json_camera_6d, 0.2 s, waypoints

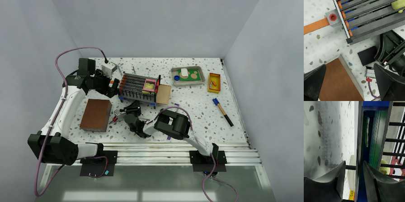R -94 4 917, -17 -79 58, -2 -59 -81, 31. L -230 -64 776, 34 -10 93, 84 47 -26, 84. Camera 860, 0 -49 -87
{"right": {"position": [-0.094, 0.004, 0.917], "rotation": [-0.986, 0.146, -0.087, -0.016, -0.590, -0.807], "gripper": 0.031}, "left": {"position": [-0.230, -0.064, 0.776], "rotation": [0.412, -0.878, -0.244, 0.844, 0.468, -0.262], "gripper": 0.084}}

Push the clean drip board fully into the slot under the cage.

{"right": {"position": [-0.123, 0.037, 0.893], "rotation": [-0.966, 0.224, -0.131, -0.027, -0.588, -0.808], "gripper": 0.041}, "left": {"position": [-0.230, -0.064, 0.776], "rotation": [0.410, -0.879, -0.244, 0.845, 0.467, -0.261], "gripper": 0.084}}
